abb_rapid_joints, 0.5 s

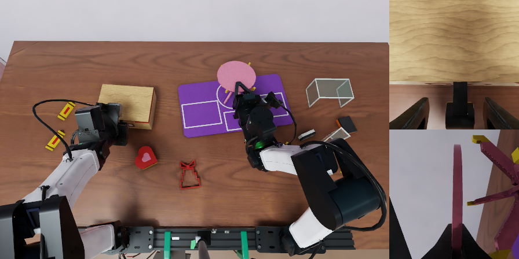R joints 22 108 36 65 13 92, 450 -111 162, 98 15 -11, -11 -1 -99, 5. L joints 8 85 36 -4 8 10, 345 281 72, 60 -5 -80, -7 -100 0, 44. Camera 67 36 793, 35 -1 -94, 0 -100 1
T_ROB_R: MoveAbsJ [22.4,107.7,35.8,65.2,12.6,92.3], vmax, fine, tool0;
T_ROB_R: g_MoveTo 4.9;
T_ROB_L: MoveAbsJ [7.9,85.2,35.7,-3.8,8.1,10.1], vmax, fine, tool0;
T_ROB_L: g_MoveTo 44.1;

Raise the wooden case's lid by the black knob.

T_ROB_R: MoveAbsJ [22.0,112.2,35.7,68.4,13.3,92.4], vmax, fine, tool0;
T_ROB_R: g_MoveTo 0.0;
T_ROB_L: g_MoveTo 44.9;
